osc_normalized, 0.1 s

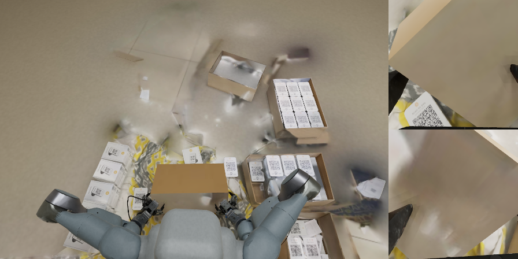R 289 -156 239, 66 34 -67, 66 -69 30, 101. L 269 224 242, 70 -26 -66, -57 -77 -30, 101. Camera 27 -15 1568, 48 3 -88, 5 -100 -1

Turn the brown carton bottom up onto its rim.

[-0.044, -0.001, -0.035, -0.006, -0.019, 0.003, -1.00, -0.046, 0.005, -0.036, -0.001, -0.016, 0.004, -0.98]
